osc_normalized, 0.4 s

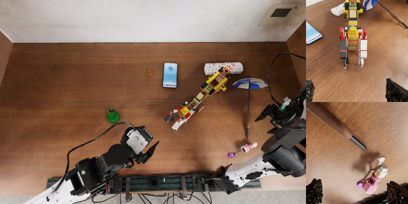R 216 -452 120, -8 22 -97, -74 -66 -9, 62. L 161 30 203, 60 -69 -41, -76 -65 -1, 74. Camera 14 29 860, 39 -2 -92, -2 -100 1

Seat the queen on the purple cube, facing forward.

[-0.218, -0.048, -0.107, 0.058, 0.056, -0.326, -0.33, 0.000, 0.000, 0.000, 0.000, 0.000, 0.000, -0.57]
